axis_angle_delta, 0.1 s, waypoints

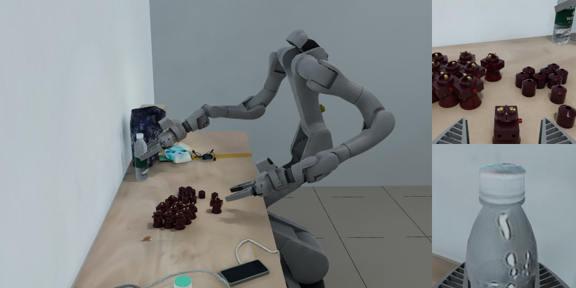R 699 -80 128, 86 28 -42, 31 -95 0, 64. L 324 288 90, 84 -33 -43, -37 -93 0, 71. Camera 552 1782 853, -10 -93 -34, -99 11 0

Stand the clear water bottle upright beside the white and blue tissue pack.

right position: -0.3 0.0 0.9; rotation: -0.62 -0.39 -0.68 0.3; gripper: 4.4
left position: 0.0 0.0 0.0; gripper: 7.0
